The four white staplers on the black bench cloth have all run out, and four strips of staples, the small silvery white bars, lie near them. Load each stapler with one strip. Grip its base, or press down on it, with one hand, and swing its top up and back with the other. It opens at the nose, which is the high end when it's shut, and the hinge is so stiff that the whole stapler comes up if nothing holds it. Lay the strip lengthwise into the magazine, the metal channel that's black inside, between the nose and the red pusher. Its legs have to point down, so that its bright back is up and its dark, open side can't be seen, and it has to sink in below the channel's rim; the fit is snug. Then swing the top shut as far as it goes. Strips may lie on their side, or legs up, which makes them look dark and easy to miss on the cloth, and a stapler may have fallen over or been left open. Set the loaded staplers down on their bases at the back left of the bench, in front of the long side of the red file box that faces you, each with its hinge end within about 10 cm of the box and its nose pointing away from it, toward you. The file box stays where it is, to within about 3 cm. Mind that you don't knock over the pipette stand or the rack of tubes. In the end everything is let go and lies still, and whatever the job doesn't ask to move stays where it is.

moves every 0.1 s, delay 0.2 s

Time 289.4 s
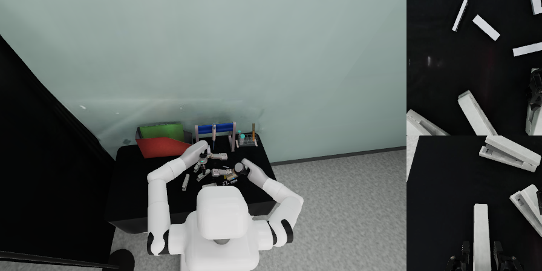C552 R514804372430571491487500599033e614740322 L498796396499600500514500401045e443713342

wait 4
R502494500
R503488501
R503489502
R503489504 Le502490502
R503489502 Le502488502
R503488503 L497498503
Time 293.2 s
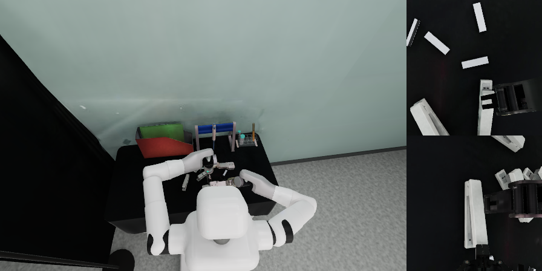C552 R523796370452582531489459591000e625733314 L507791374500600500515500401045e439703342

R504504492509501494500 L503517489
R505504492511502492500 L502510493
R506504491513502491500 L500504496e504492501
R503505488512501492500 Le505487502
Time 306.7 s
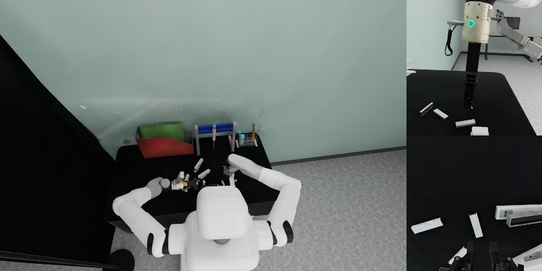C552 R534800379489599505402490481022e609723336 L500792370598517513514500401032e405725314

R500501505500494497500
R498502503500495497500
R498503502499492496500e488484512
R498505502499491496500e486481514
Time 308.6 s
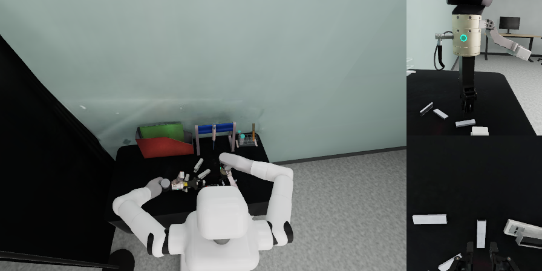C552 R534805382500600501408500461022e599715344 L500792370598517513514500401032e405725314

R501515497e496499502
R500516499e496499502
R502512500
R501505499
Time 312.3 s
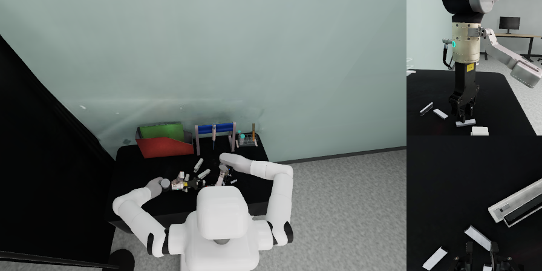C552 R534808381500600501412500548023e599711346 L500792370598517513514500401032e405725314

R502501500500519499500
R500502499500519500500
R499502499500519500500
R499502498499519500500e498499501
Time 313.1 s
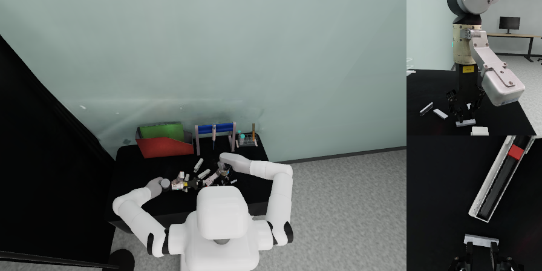C552 R534808381500600500453500588023e598711346 L500792370598517513514500401032e405725314

R501502498500519500500
R499502498500519500500
R499503498499520500500
R499503498499520501500
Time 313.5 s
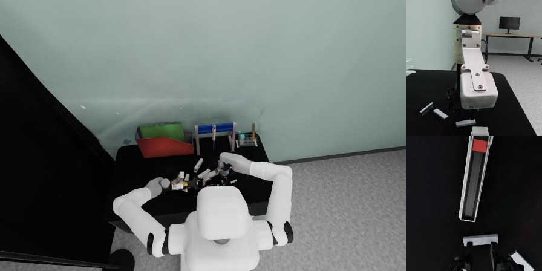C552 R534808381500600501479499598023e599714345 L500792370598517513514500401032e405725314

R499502499500519501500
R500502498500519500500e501510496
R500502498499520500500e500512496
R500502498499519500500
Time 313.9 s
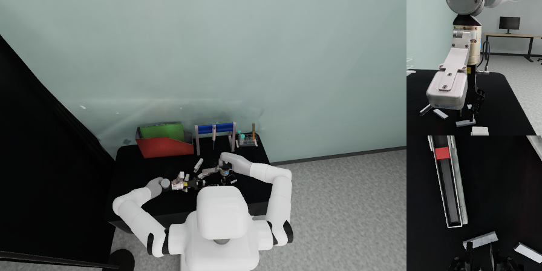C552 R534809381500600501507499600023e599718344 L500792370598517513514500401032e405725314

R498503498500519501500
R503501501501519498500
R505500502501521498500e493476509
R506501502500522498500e496485505
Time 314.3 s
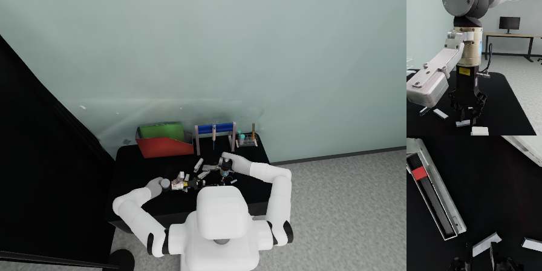C552 R533810380498600500533501594023e598716345 L500792370598517513514500401032e405725314

R505501502500523498500
R504501501500522498500
R500502498499520500500
R501503499500519500500e497488504
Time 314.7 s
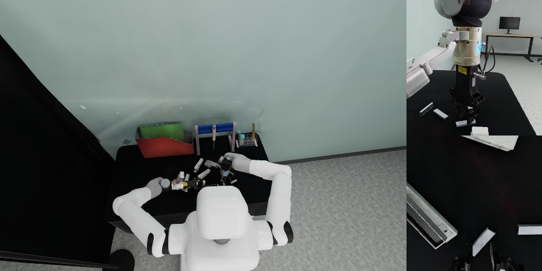C552 R534809381500600500560500580023e597712346 L500792370598517513514500401032e405725314

R501502500500519500500e496481506
R505500502501518498500
R503501501500518499500
R501502499500518499500
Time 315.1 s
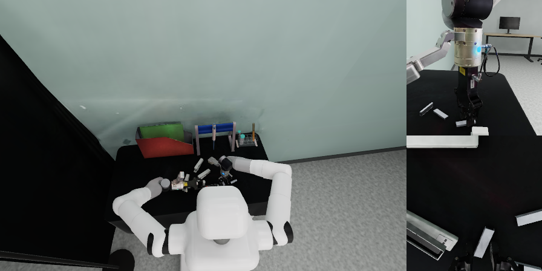C552 R534810381499600500581501559023e597710346 L500792370598517513514500401032e405725314

R501502500500519499500
R501503499500511499500
R501503499e503511497
R501504498e503514496
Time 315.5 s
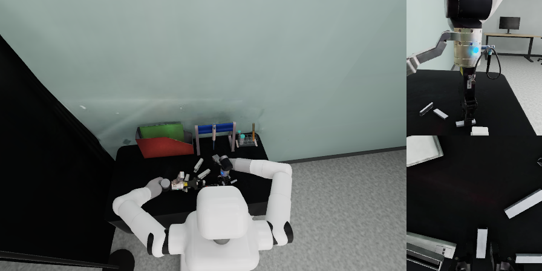C552 R534810381500600501592500539023e597710346 L500792370598517513514500401032e405725314

R499505497
R500504498
R501504499
R500503499e502508497
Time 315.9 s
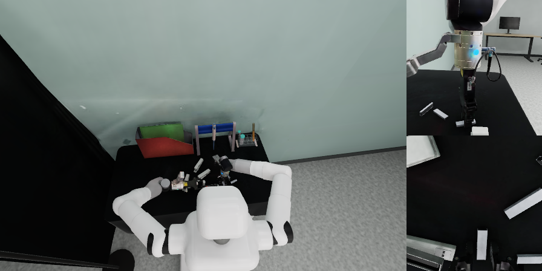C552 R534811381500600501592500539023e598713346 L500792370598517513514500401032e405725314

R500502499e502508497
R500502498
hold
hold
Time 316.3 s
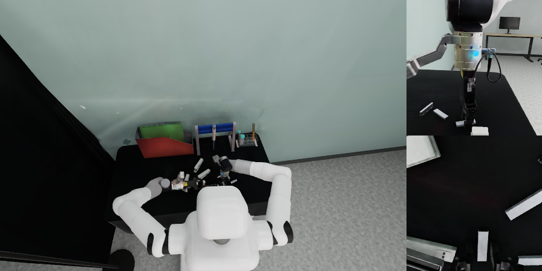C552 R534812381500600501592500539023e598715345 L500792370598517513514500401032e405725314

hold
R501502499
R501502500
R500503500
R499503500
R499503499e501509497
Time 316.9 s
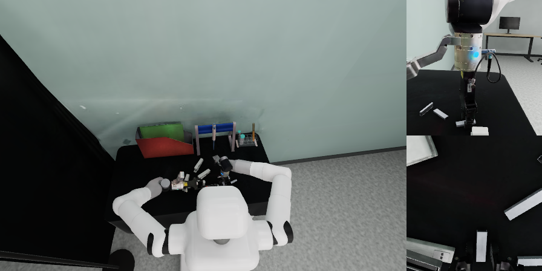C552 R535812381500600500592500539023e598716345 L500792370598517513514500401032e405725314

R499503499e501509497
R498503499
R499502501
R499503500
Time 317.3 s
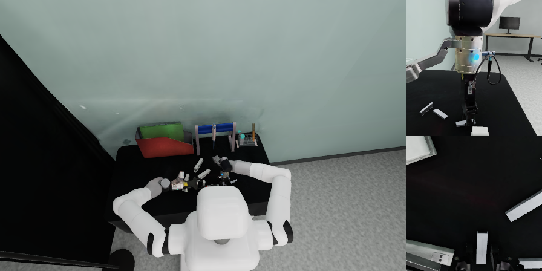C552 R534813380500600500592500539023e598718344 L500792370598517513514500401032e405725314

R500500500
hold
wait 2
R500500500500500500486
R500500500500500500486
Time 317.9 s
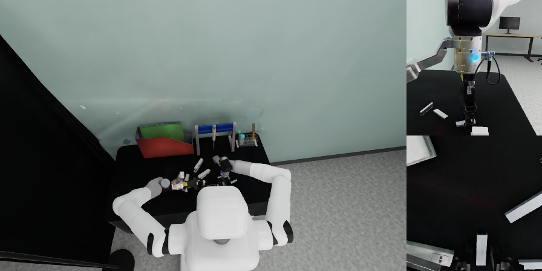C552 R534813381500600500592500539023e598718344 L500792370598517513514500401032e405725314

R500500500500500500490
hold
hold
hold
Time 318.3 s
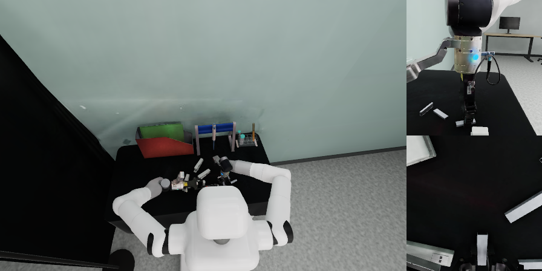C552 R534813381500600500592500539012e598717344 L500792370598517513514500401032e405725314

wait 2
R500489500
R500478500
R499482503
R499492504
R499498501
hold
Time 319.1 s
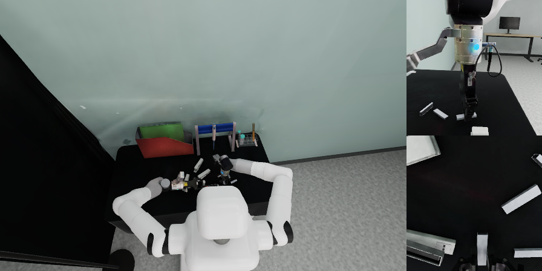C552 R535808380500600500592500539012e599715345 L500792370598517513514500401032e405725314

hold
R500499502
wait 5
R500500500500485500500
R500500500500470500500
R499500499500462500500
R498501497499459500500
R498499495498468500500e492471510
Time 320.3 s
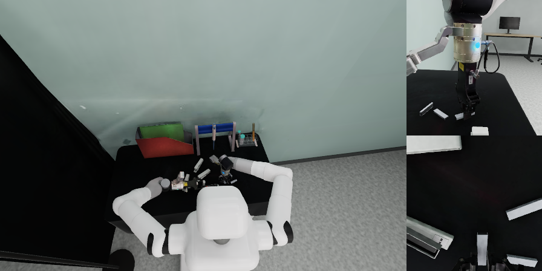C552 R535808382500600502573499569012e599714345 L500792370598517513514500401032e405725314

R502494497500472498500e492464510
R504492499500475498500e491463509
R502493500500479499500
R502495500501480500500
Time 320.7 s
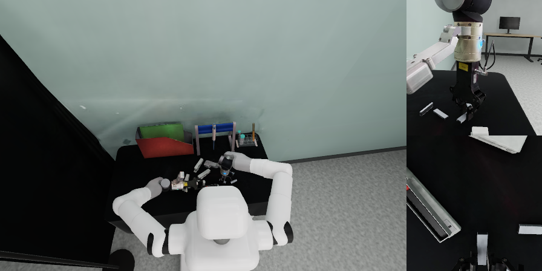C552 R534806380499600500542501591012e597706347 L500792370598517513514500401032e405725314

R500496499501480500500
R500496498500480500500e487472504
R499496499500480500500e487475503
R501495500501480499500
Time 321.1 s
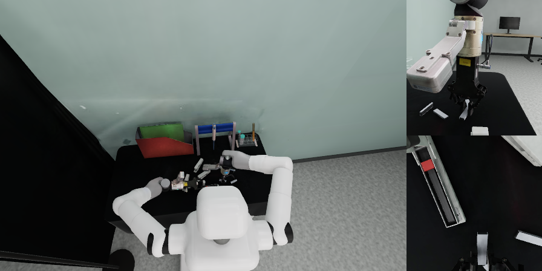C552 R533805380497600500515501599012e593696349 L500792370598517513514500401032e405725314

R499496499501481499500
R498497498500481500500
R498497498500480500500e499497500
R499497498500480500500e502500500
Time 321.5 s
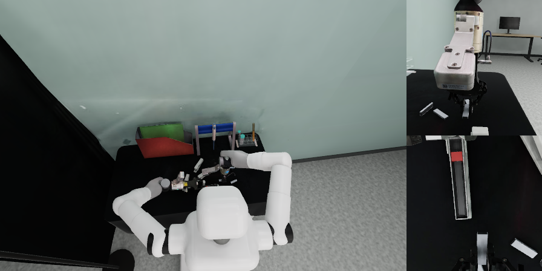C552 R532803380497600500487500599012e590689349 L500792370598517513514500401032e405725314

R495498496499481501500
R496498496499481501500
R496498497499481500500
R497498498499481500500e501504500
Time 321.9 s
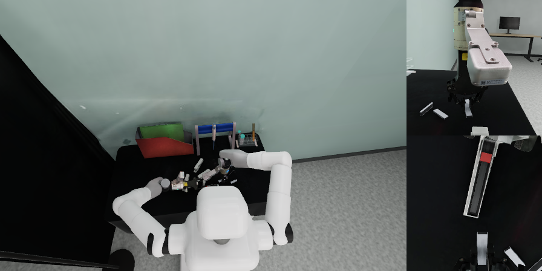C552 R531801380496600499459499591012e590688349 L500792370598517513514500401032e405725314

R496499498500480500500e503507500
R494500496499481502500
R494500496499481501500
R496500498499481500500
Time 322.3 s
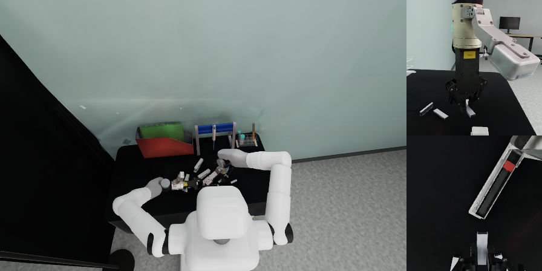C552 R530800379496600497435499576012e589688349 L500792370598517513514500401032e405725314

R496499498499481500500e499505501
R497500498500481500500e501508501
R494501496499481501500
R494501495498481500500
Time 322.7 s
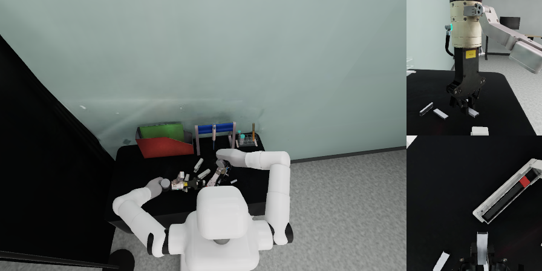C552 R528800379497600496416499555012e587688350 L500792370598517513514500401032e405725314

R494500497499481500500
R496501497499480500500e498506501
R496501498499480500500e499507501
R494501496499481501500
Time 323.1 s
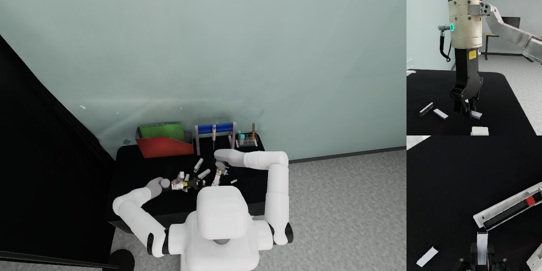C552 R527799378498600494404500529012e586689350 L500792370598517513514500401032e405725314

R494501496499481500500
R494501496499481500500
R494501498499481500500
R496501497499480500500
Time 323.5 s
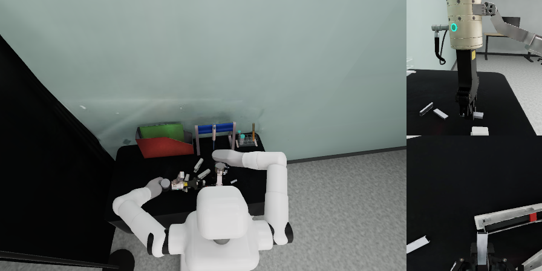C552 R525799377499600493400500502012e584690350 L500792370598517513514500401032e405725314

R495501497499480500500
R496501497499481499500e494506502
R495501497499481499500e495507502
R493502495498481500500
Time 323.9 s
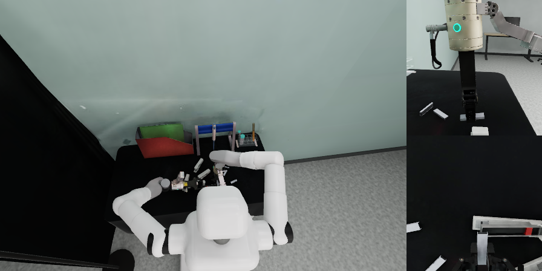C552 R524799377502600493404500474012e581691351 L500792370598517513514500401032e405725314

R493502495498480500500
R494501496499480500500
R493501496499481500500
R493502495499481500500
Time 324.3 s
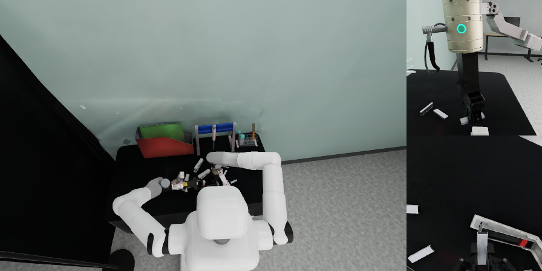C552 R522799376505600493415500447012e579693352 L500792370598517513514500401032e405725314

R493502495499481500500
R493502494498481500500
R493502495498481499500e491502501
R493502495498481499500e490501501
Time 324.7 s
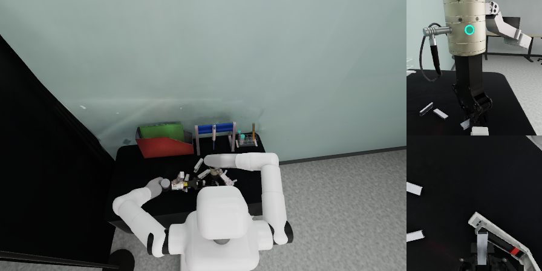C552 R520799375508600494433501426012e577695352 L500792370598517513514500401032e405725314

R495501496499480499500
R495501496499481500500
R494502493499481499500e486490500
R496501495499480498500e483485500
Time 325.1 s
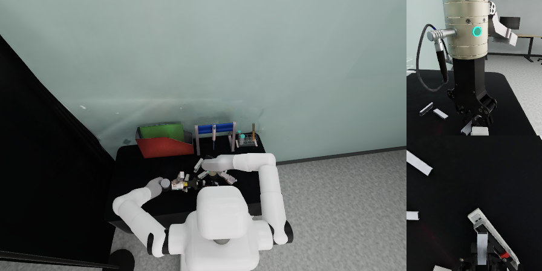C552 R517800374509599495456500410012e574695352 L500792370598517513514500401032e405725314

R496501497500480498500
R497501498500480498500
R497502496500480499500e481482497
R498503497500481499500e483484497
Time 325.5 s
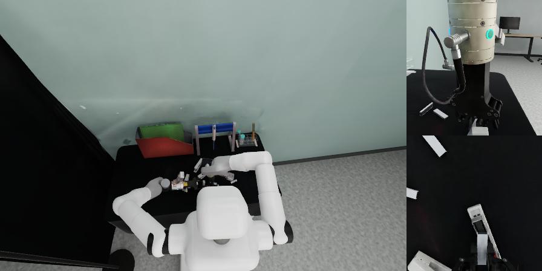C552 R515800373512599498483500401012e568690352 L500792370598517513514500401032e405725314

R501503499500480498500
R501505499500487498500
R502507498500493498500
R502509498500495499500e504512502
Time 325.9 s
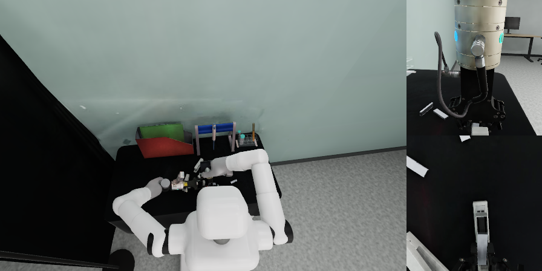C552 R514801373513599501508500400012e563686351 L500792370598517513514500401032e405725314

R502509498500496499500e507514503
R500506495
R499502496
R501501498
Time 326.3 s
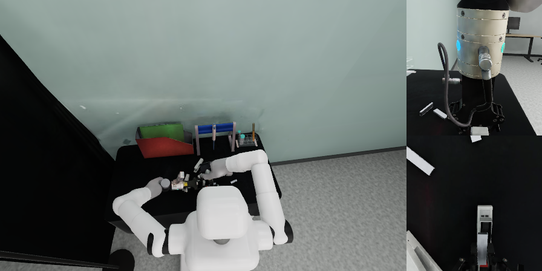C552 R514804373513599503513501401012e564688351 L500792370598517513514500401032e405725314

R501501498
R501501498
hold
hold
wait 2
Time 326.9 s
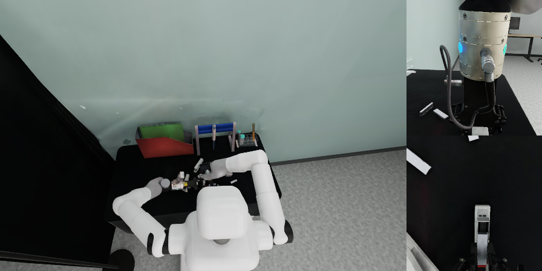C552 R515804372514599502513500401012e564689351 L500792370598517513514500401032e405725314

R500501500
R500503499
R501505499
R501506500
R501506501e505510501
R501505501e505510501
R500503499
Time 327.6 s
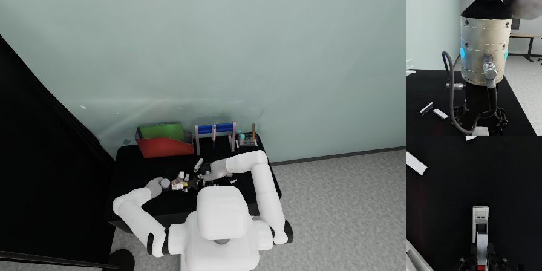C552 R515806373514599503513501401012e564690351 L500792370598517513514500401032e405725314

hold
hold
hold
R500501500
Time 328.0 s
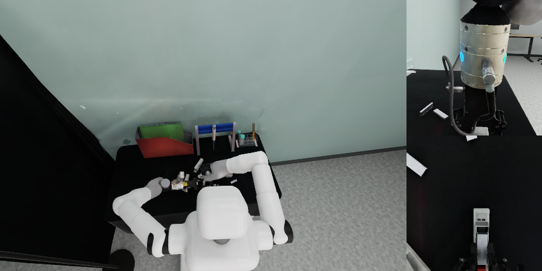C552 R515807372514599502513500401012e565692352 L500792370598517513514500401032e405725314

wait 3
R500500501500499500507
R500500501500499500507
R500500500500499500505
hold
R499492498
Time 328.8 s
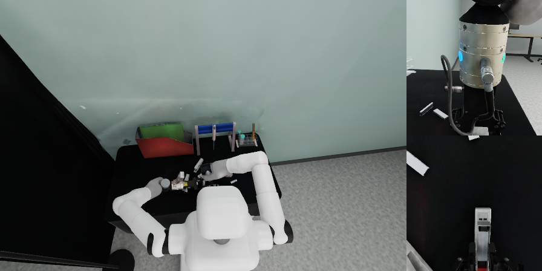C552 R515806373513599502513501401017e565692352 L500792370598517513514500401032e405725314

R498483498
R497474500
R495470501
R496480501
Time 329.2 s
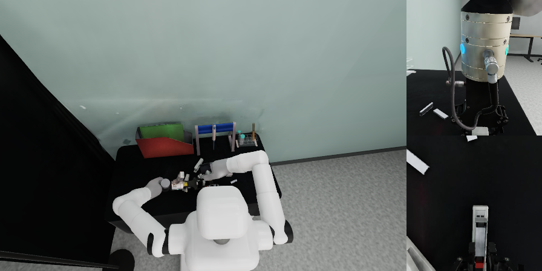C552 R514801372514599502514500401017e565689351 L500792370598517513514500401032e405725314

R498491501
hold
hold
hold
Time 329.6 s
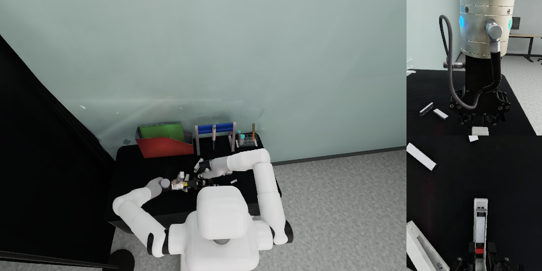C552 R514797372513599502514500401017e566685351 L500792370598517513514500401032e405725314

R505498509500501501527 L500500500500500500469
R509499519501500502527 L500500500500500500469
R515500530503500502519 L500500500500500500480
R517501533502500503500 L500500500500500500481
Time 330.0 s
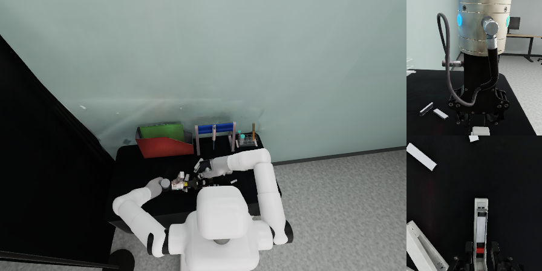C552 R515796375512599502514501401040e567685351 L500792370598517513514500401020e405725314

R516501529502501503500 L500500500500500500481
R517501530502501502500e515509501 L500500500500500500481
R516502531502500503500e515512501
R515504532502501504500
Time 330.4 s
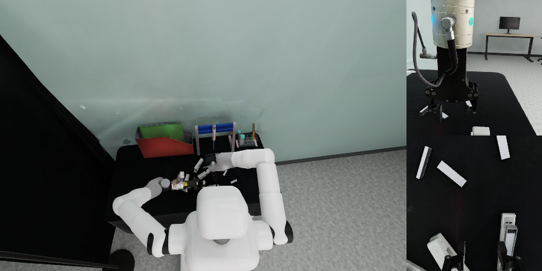C552 R520796388508600506515504401044e571685351 L500792370598517513514500401020e405725314

R516503532502501504500 L503500500500500506490
R518503533502500503500 L507501500499500511490
R519503533502500503500 L507500500499500513490
R518504532502501503500 L507500500499500513490
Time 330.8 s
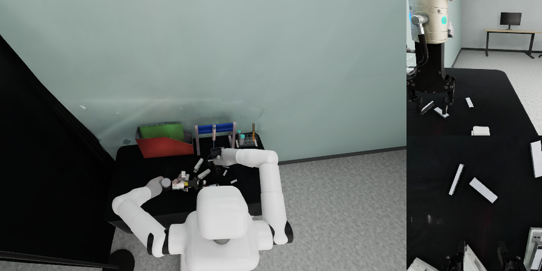C552 R526797401502600508514508401044e575689351 L502792370596525513514500401020e404722315

R519504533502501503500 L507501499499500514490
R518504530501500503500 L506501499499500513490
R517503528501500502500 L507501500498501515490
R515504526502501502500 L509502501498501518490
